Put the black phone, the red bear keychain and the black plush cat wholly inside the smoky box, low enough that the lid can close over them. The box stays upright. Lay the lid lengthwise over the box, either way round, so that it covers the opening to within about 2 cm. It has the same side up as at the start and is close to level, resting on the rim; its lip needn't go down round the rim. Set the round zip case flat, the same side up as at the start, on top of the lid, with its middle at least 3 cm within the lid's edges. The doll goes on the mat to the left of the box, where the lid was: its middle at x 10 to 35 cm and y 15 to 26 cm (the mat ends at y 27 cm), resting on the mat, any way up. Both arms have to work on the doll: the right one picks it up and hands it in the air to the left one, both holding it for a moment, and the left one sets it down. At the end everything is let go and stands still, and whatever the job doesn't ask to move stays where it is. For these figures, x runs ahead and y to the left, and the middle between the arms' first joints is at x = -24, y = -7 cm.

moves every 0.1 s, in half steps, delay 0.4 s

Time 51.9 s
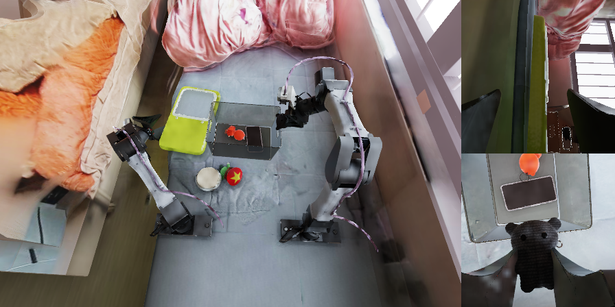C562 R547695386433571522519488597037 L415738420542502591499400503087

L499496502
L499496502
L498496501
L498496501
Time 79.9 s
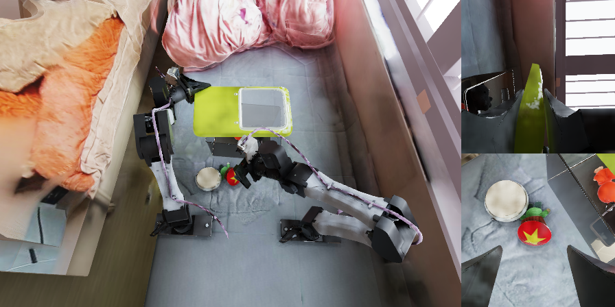C562 R505704341432555548559501581085 L477683420582500557502400496025

L525536501489506501490
L518538501492504500490
L516538501492504500490
L516538501492504500490
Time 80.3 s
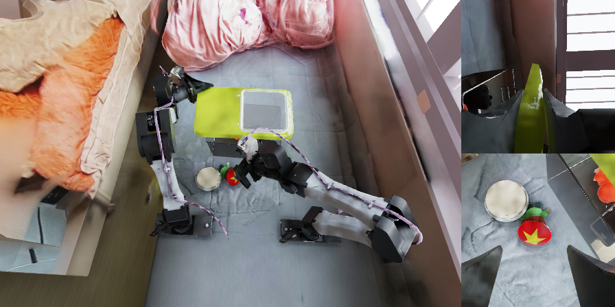C562 R505704341432555548559501581085 L479684420585500553502400496025

L516540503490504499490
L514534502492502500490
L508522500494502500490
L502508499
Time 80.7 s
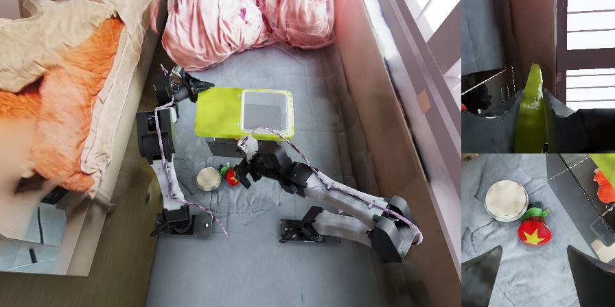C562 R505704341432555548559501581085 L480683420585500552502400496025

L500504500
hold
hold
hold
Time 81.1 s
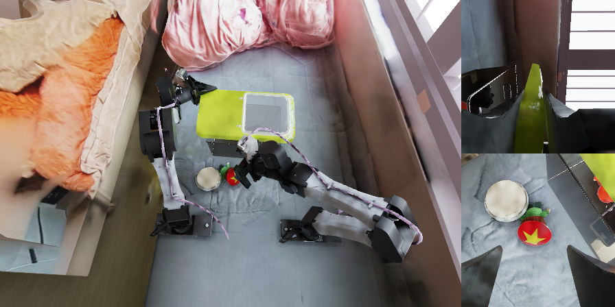C562 R505704341432555548559501581085 L482688420586502551502400500025

hold
L497514497506500502490
L494526494513502504490
L489530497511502505490
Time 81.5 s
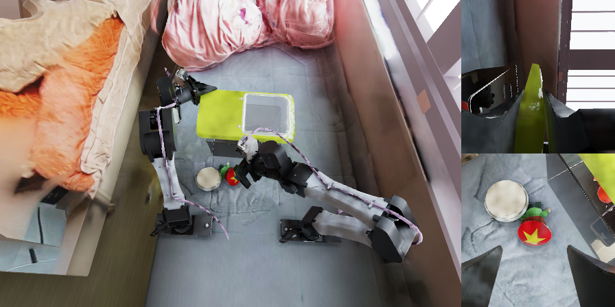C562 R505704341432555548559501581085 L482688420586502551502400500025

L484534497
L482526499
L481520501498500501490
L480516502495498503490
L478514504494496505490
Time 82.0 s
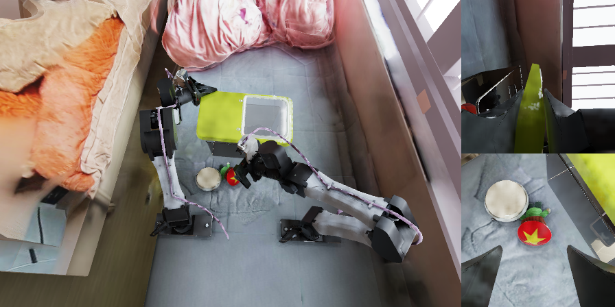C562 R505704341432555548559501581085 L482690420587500550504400494025

L479512506496496505490
L479508506501496504490
L479504508501496504490
L479506508498496506490
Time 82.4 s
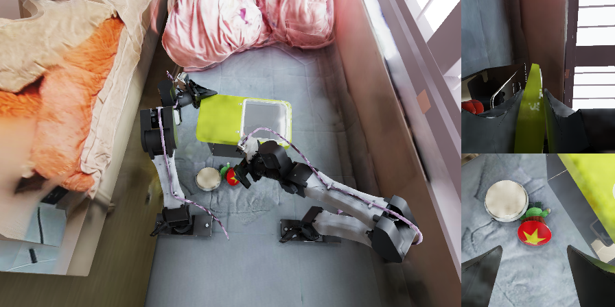C562 R505704341432555548559501581085 L482695420587503549505400499025

L481500509501496504514
L483488509507496504512
L483482516508496502509
L484482524510496503500
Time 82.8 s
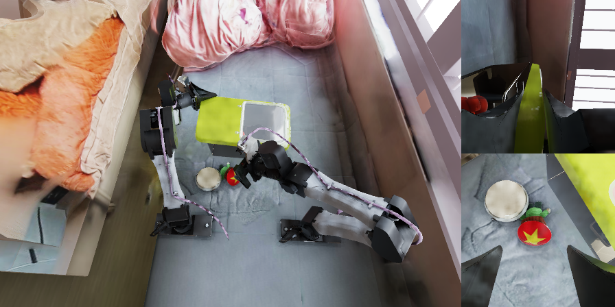C562 R505704341432555548559501581085 L481698420587508548506400504025

L485484535510496503500
L487492544508496502500
L488514534502496499508
L487528521499496496508
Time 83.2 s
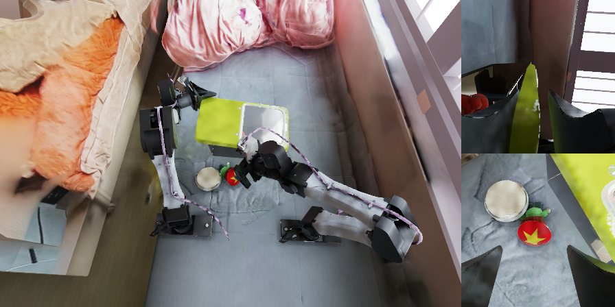C562 R505704341432555548559501581085 L481698421587509548507400506037

L486536512497496495513
L487536509494496492508
L488536507494496492513
L486544504492496491509
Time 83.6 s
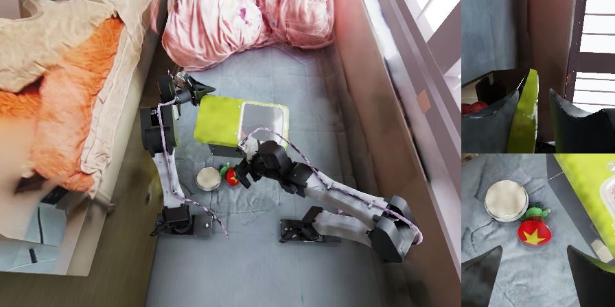C562 R505704341432555548559501581085 L480698426587508549507400504042

L487536500492498493532
L488526498493498496527
L482514503496498499515
L478510510
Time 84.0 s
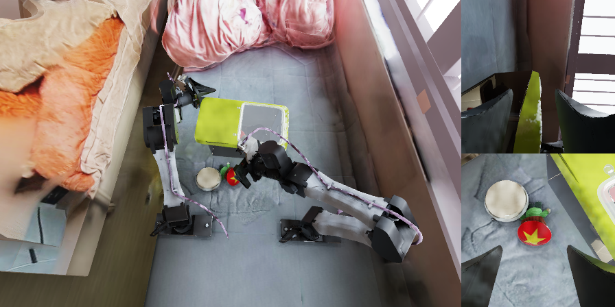C562 R505704341432555548559501581085 L480703427587504549503400504057

L457506531
L438502552
L445502542504496501500
L447484536506498502500
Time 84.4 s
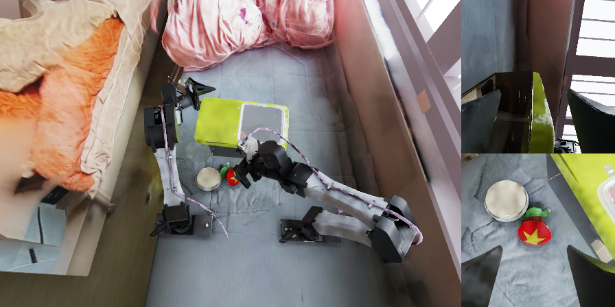C562 R505704341432555548559501581085 L480705427587504549500400508086

L452466535
L457432531508500502500
L462410522510498503500
L469398514510500503500
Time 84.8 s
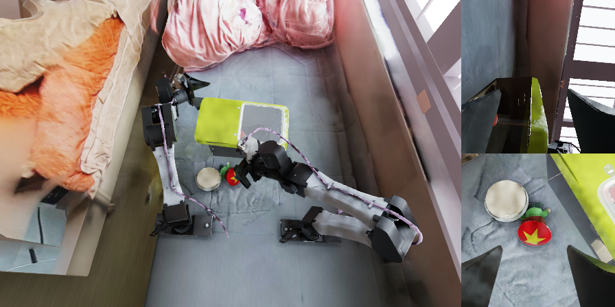C562 R505704341432555548559501581085 L474705435587504550499400510086

L474376511511500503500
L478390504517500505500
L480414496521498506500
L481438492519498506500
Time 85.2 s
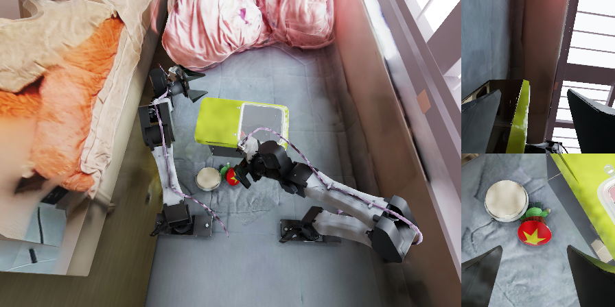C562 R505704341432555548559501581085 L470698440587506549498401514086

L481454492515498505500
L481458492515498505500
L481458492515498505500
L485460493515498505500
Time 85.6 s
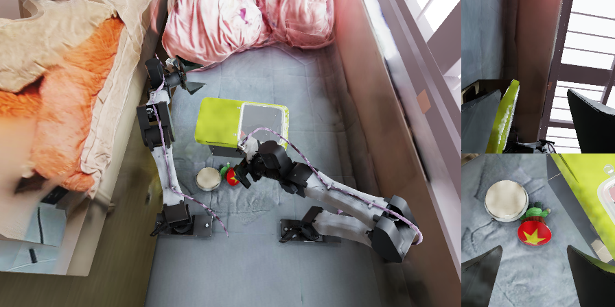C562 R505704341432555548559501581085 L469689442587506549498401515086

L494468494513500504500
L499482496508500502500
hold
L501506502
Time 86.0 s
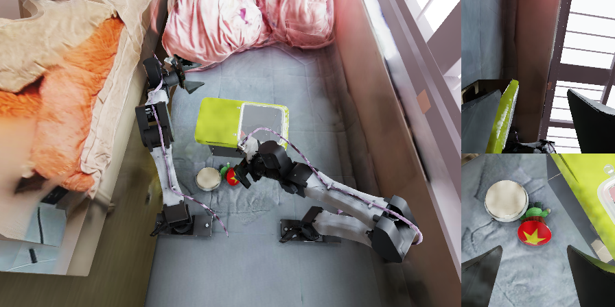C562 R505704341432555548559501581085 L467687442587505550498401513086

L501506502
L501506502
L501506502
L501506502
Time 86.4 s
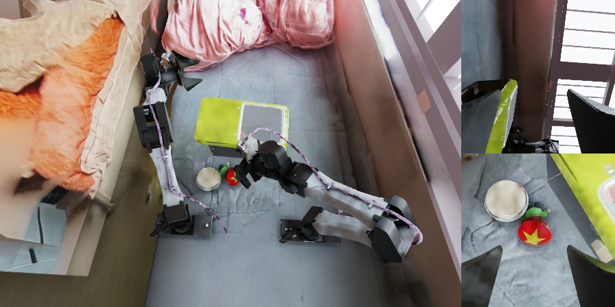C562 R505704341432555548559501581085 L466683441586504550500400507086

L501506502
L501506502
L502506501
L502506501
L501506502
L499506502
L499506502
L499506502
L499506502
L499506502
R483522509 L507506492507504504500
R465544521502498501500 L513504483515508507500
R458570523 L518504474522512511500
R475574505494496492500 L515504471518512510500
R486584498494498492500 L522502463522514511500
R486586498497498495500 L528494456528518513500
R489598497494498492500 L533486454530520511500
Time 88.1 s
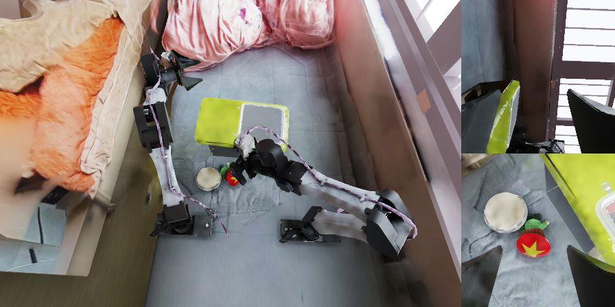C562 R500705345430551550558500581085 L466682441587503550502400503086

R503606489493498489500 L542478446539524516500
R508600488494500492500 L546476439543526517500
R511590485494500492500 L548478433547528518500
R514582481492498491500 L548482433551528519500
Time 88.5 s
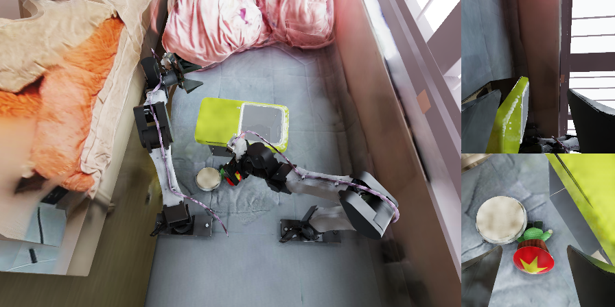C562 R495713348429550550557500582085 L467685439588503547506400496086

R513556483494498492500 L545486434551528519500
R512534483495498494500 L545488434554528521500
R510520486497500495460 L543488434560530522500
R508516486497500497460 L542484437568530523500
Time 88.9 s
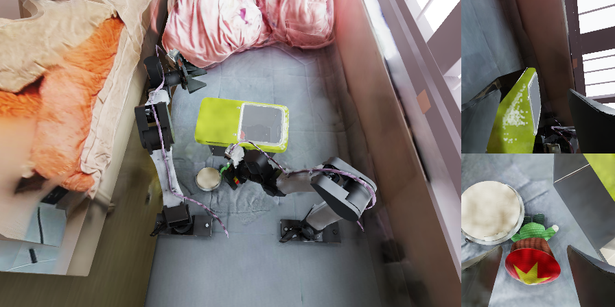C562 R494728349430552549557500582085 L473683432593502538513404474086

R508518486497498495466 L540476450589530523500
R508518486497498495472 L538466457604532521500
R508516488497498497472 L539470460605532519500
R507512490497500497472 L538484465601532518500
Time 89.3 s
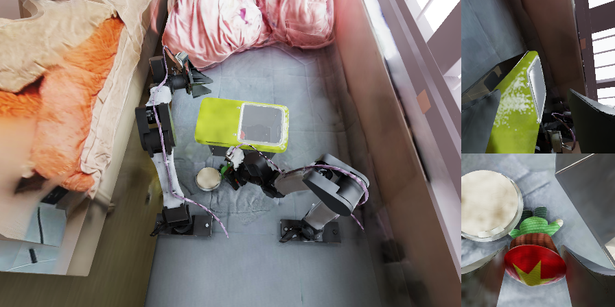C562 R494732349430553549557500582066 L479685421596508527516406469086

R507492492 L538508472595532518500
R504470493 L538526478591532517500
R510438495500496500490 L535526481583528517500
R511412499503492505490 L532520485571524513500
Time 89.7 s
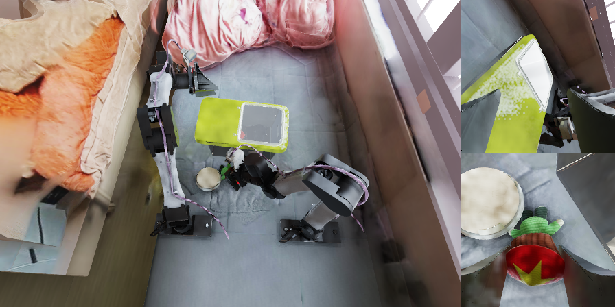C562 R495732348430553549557500582063 L484678411598512516519419444086

R504400507507490511490 L527512479551520511500
R507388512513482519490 L526500468541518510500
R515382513514476523490 L528486463538518507500
R526380504516470524490 L529480459538518507500
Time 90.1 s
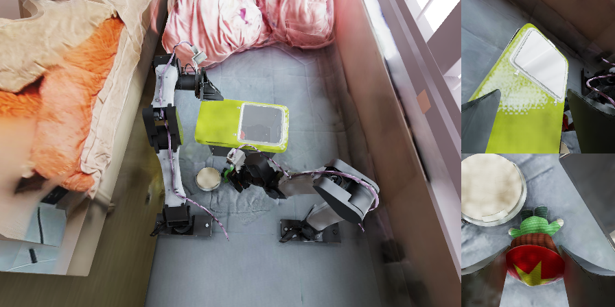C562 R499731344434559545557501582063 L490680405598518506515447416086

R507400504516472522490 L523482467526512504500
R498398512516470522490 L523486467522512504500
R502404515513470519490 L521490471520512504500
R507400519515470519490 L522490469520512504500
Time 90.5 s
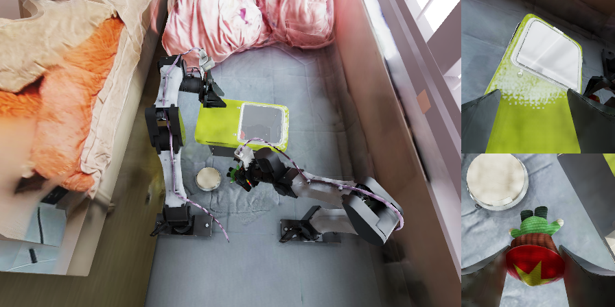C562 R504724342431560541553503585063 L492682403597524502511464407086

R501400517519472520490 L521488471520510504500
R497408516519474520490 L519486472518510501500
R494422513518478518490 L516486476511508499500
R492434512516484515490 L518490474511508499500
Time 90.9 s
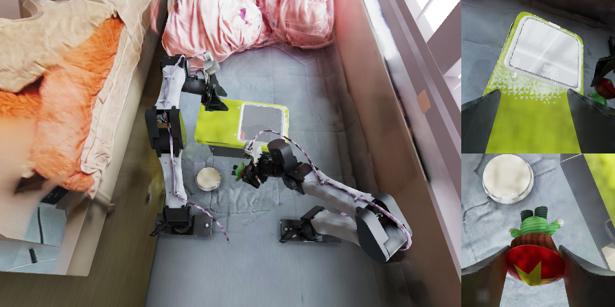C562 R509716341425557533544506589063 L495681400596528500506477403086

R490442512515488511490 L519492472510508501500
R492448514515494511490 L520488468514510502500
R493448517515496511490 L520484468516510503500
R493450517514498510490 L519486470516510501500
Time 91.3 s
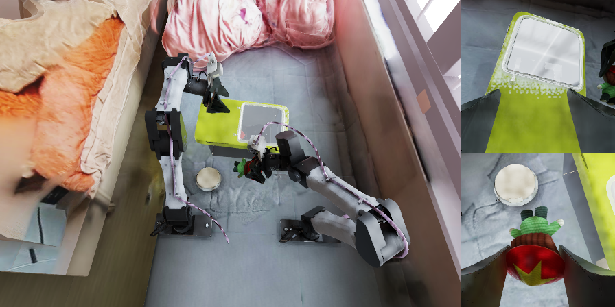C562 R511709342419552526534507594063 L496681397595532498503487401086

R495450517514498510490 L519490472514510502500
R495456515512498508490 L515492477508508500500
R497472510509498505490 L513494483505506497500
R497488503 L511494485
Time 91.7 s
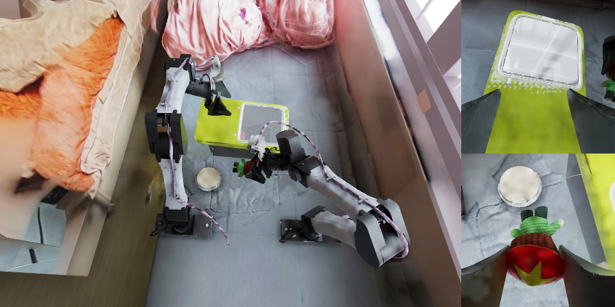C562 R511708342417551524532506595063 L498681395594535497499493400086

L511492485
L511490485
L511490485
L510488488
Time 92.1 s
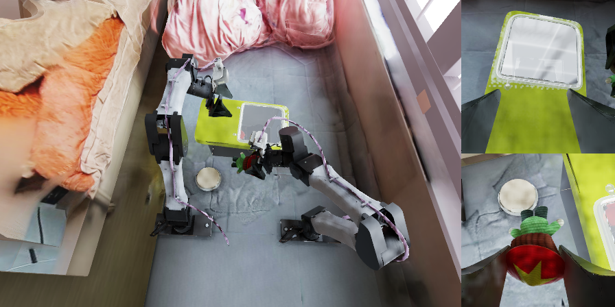C562 R510702344415547526530502595063 L499681393593537496497498400086

L507490492
L504494495
L503496497
hold
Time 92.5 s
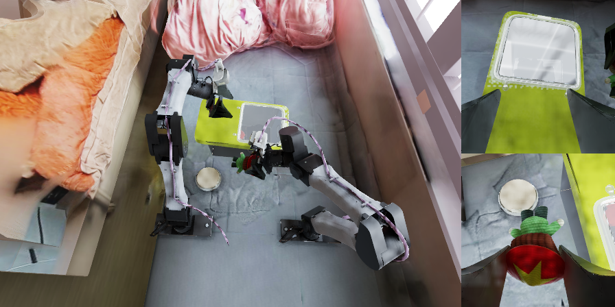C562 R510702344415546526530502595063 L500681392593537496496498400086

hold
hold
hold
hold
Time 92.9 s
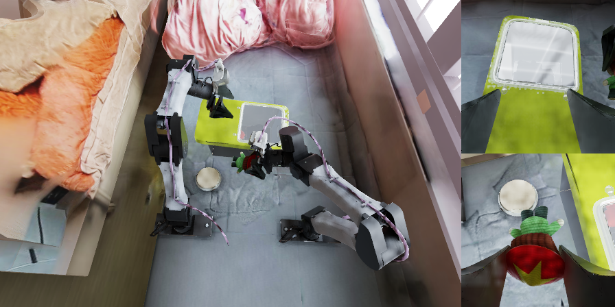C562 R510702344415546526530502595063 L500680392593535495495499400086

R506474523499490504490 L498462493
R510448543500478506490 L496424486
R508444544502474509490 L491426468506500500500
R500456527505470510490 L487456452510500501500
R497470511503472509490 L483486440
R497478510502476509490 L479496433
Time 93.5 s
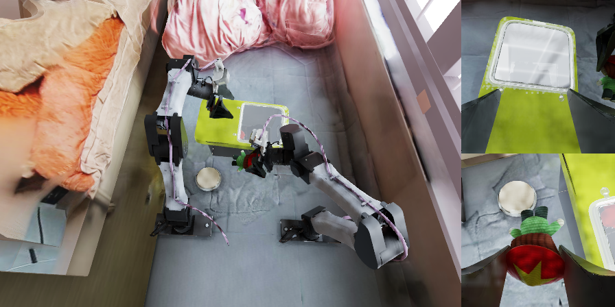C562 R511699346415546525530503595063 L500677390594535494495495400086

R500482508500480506490 L476504428
R500488506498484506490 L477508432
R500488508500486506490 L475510432
R500492506498486506490 L471514437
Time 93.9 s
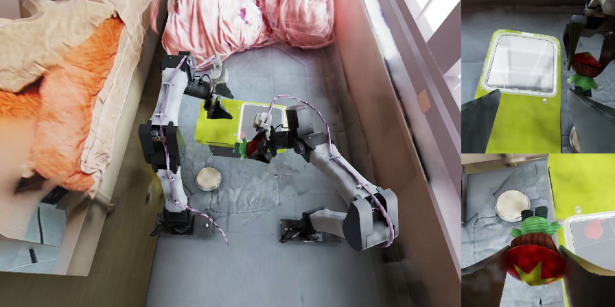C562 R512691353412544518521502598063 L500668382594534494494499400086

R501494504496488505490 L474518442
R499498502496490505490 L479514466
R499500502496492505490 L483528487
R500502500495492503490 L485540500
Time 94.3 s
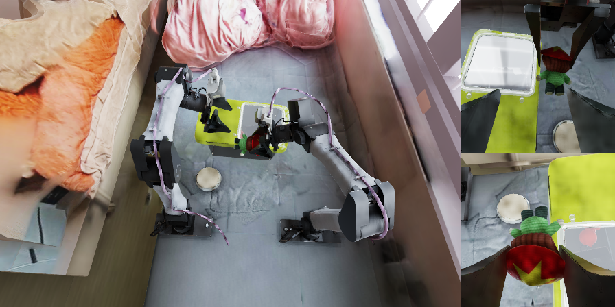C562 R513687356410541512514500599063 L498668366594535493493499400086

R500504500493494502490 L488546505
R500504500495494503490 L488540507
R500504500493494504490 L488532505
R500506500493496504490 L488526505
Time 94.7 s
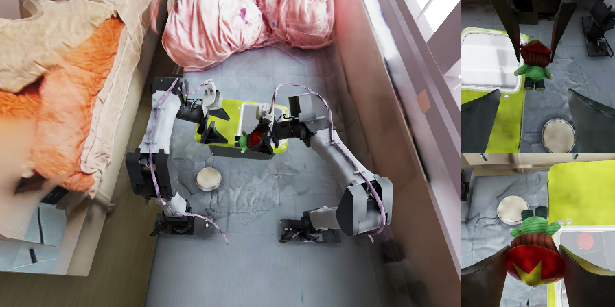C562 R513685357409540510510499599063 L496670359594534493493500400086

R500508500493496504490 L488524507
R501506498493496502490 L488526507
R501506498493496502490 L488526507
R501508498493496502490 L489522507
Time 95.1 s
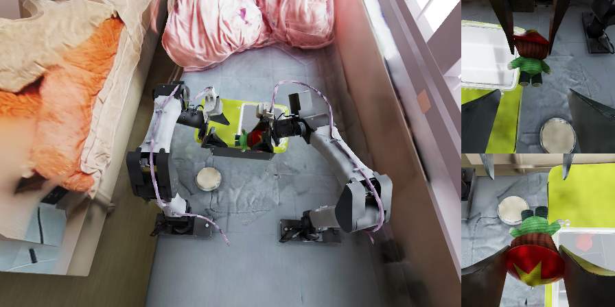C562 R513684357409540508508499600063 L496675358594534493493499400086

R501510498493496504490 L489516509
R501510498491496503490 L489512509
R501510496491498503490 L489510509
R499510496493498502490 L489510509
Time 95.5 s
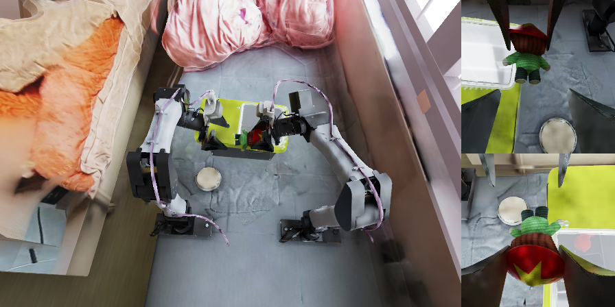C562 R513683358409540508508498600063 L496678357594534493493499400086

R499510496493498502490 L489510509
R499510496494498500490 L489510509
R501508496 L492508506
R501504498 L494508505
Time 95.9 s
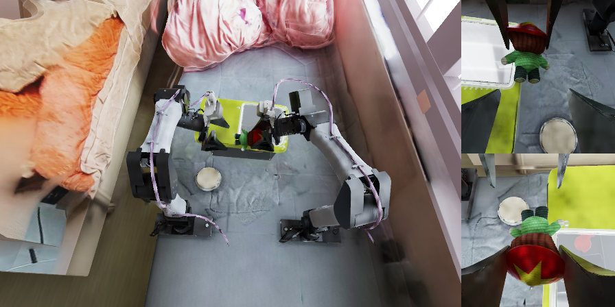C562 R513683358408539507507499600063 L496678357594534493493499400086

L497506503
L498506501
L499504502
hold
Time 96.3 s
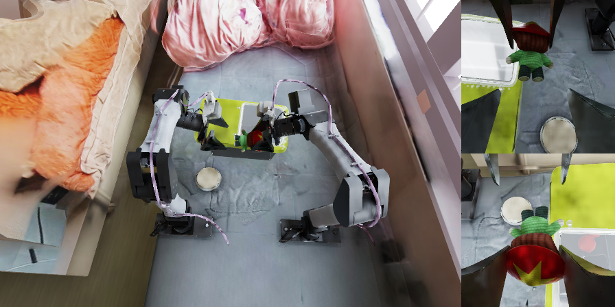C562 R513684358408539505506502600063 L495679358594535494494499400086

hold
hold
L512512502499498498479
L524522503499498498479
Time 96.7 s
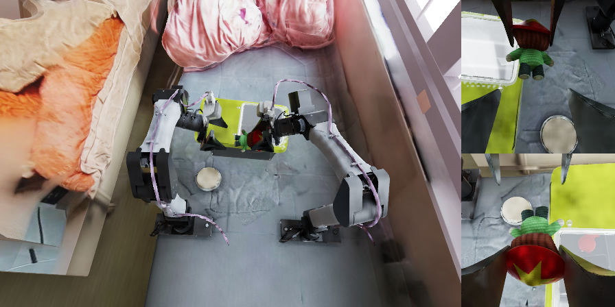C562 R513684358408539505506502600063 L494679358593536494494499400086

L536522490492498498473
L544510480489500497484
L533498474486500498491
L528496477484500497500
L529498481488500498500
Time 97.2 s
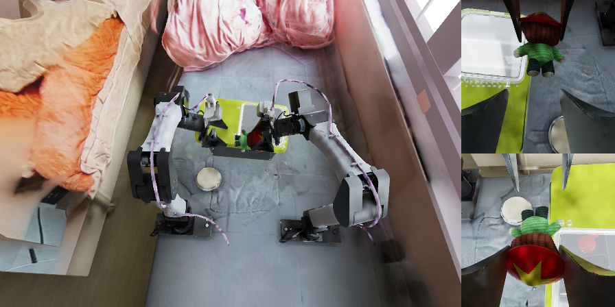C562 R513684358408539505506502600063 L495683362593536497496504400066

L531498482490500499500
L527496479490500499500
L525496478490500499500
L525496478492502500500
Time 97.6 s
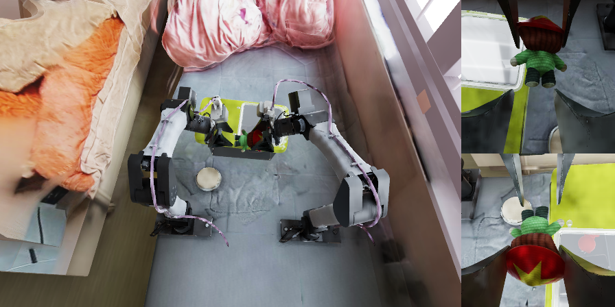C562 R513684358408539505506502600063 L500686361594535497496503400051

L524496482494502500500
L519496485
L513496485494500500460
L508494486496500501460
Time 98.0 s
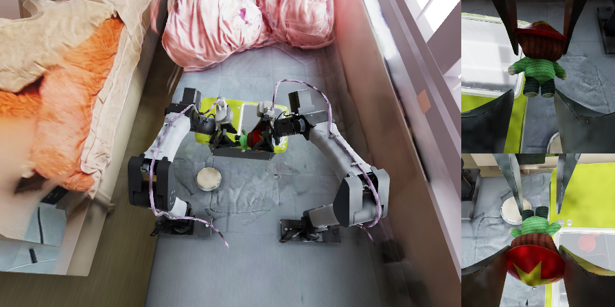C562 R513684358408539505506502600063 L503687361594534497497502400051

R499498498 L507490490500500500475
R497498495 L504490493500500500484
R497498495 L504488493500502500484
R499498498 L506490494500502500484
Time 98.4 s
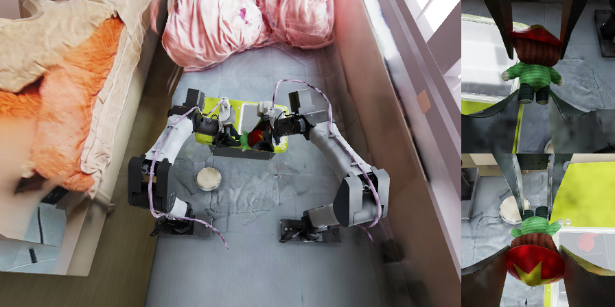C562 R513685358408540506507501600063 L505687360594534496496499400030

L506490495
L505490497
L505490497
L505490497
